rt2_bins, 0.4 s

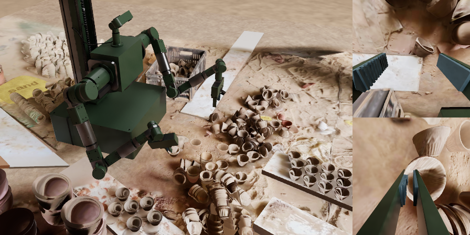R 329 -93 50, 16 43 -89, 93 22 28, 9. L 475 395 128, 0 0 -100, -2 -100 0, 86. Camera 873 -1470 1294, -28 78 -56, 94 34 0

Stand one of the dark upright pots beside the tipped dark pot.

0 128 127 117 127 129 128 156 128 128 128 128 128 128 1
